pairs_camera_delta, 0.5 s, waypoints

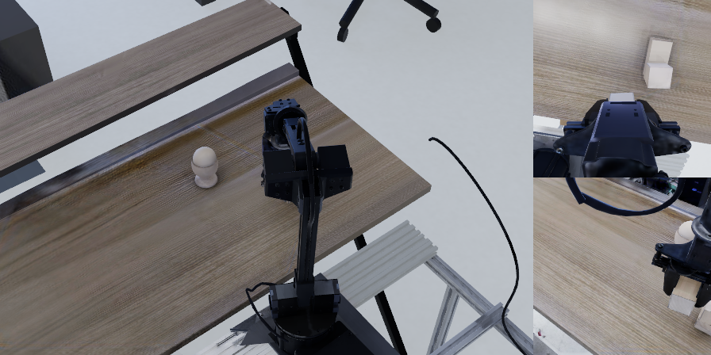R 29 8 1261, 1 69 72, 67 -54 51, 30. Camera 1032, 0 -68 -73

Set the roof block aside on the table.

position x=-5 y=+51 z=+15 rotation rx=+0.2 ry=+3.0 rz=+3.3 grip=-7
